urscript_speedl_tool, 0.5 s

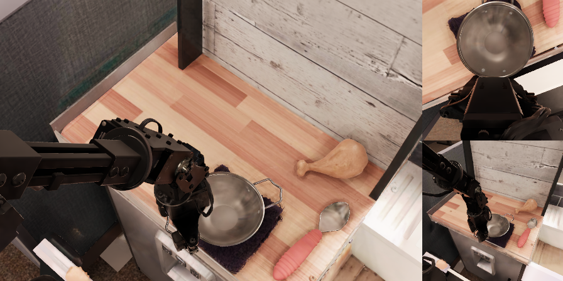R -39 573 235, 0 100 1, 42 1 -91, 37. Camera 619, 0 85 52, 100 0 0

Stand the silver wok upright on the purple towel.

speedl(in_tool([0.002, 0.002, 0.017, 0.01, 0.01, 0.00]), a=5)
rq_move(255)
